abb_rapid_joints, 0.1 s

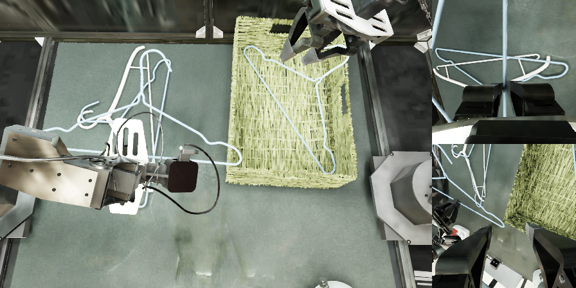R joints -37 -16 10 18 71 40, 164 -143 313, 1 52 -86, 19 -84 -51, 39. L joints -8 3 17 27 75 -10, 52 126 157, 41 -2 -91, -91 8 -41, 3. Camera -117 -18 710, 33 -1 -94, 1 -100 1
T_ROB_R: MoveAbsJ [-36.6,-16.4,9.6,17.6,70.9,40.2], vmax, fine, tool0;
T_ROB_R: g_MoveTo 39.1;
T_ROB_L: MoveAbsJ [-8.3,3.0,17.3,27.1,75.3,-10.4], vmax, fine, tool0;
T_ROB_L: g_MoveTo 2.6;

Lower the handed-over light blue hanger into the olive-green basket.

T_ROB_R: MoveAbsJ [-33.9,-17.9,10.7,18.3,68.6,44.5], vmax, fine, tool0;
T_ROB_R: g_MoveTo 39.7;
T_ROB_L: MoveAbsJ [-10.1,-3.1,24.1,32.2,68.4,-1.0], vmax, fine, tool0;
T_ROB_L: g_MoveTo 0.0;
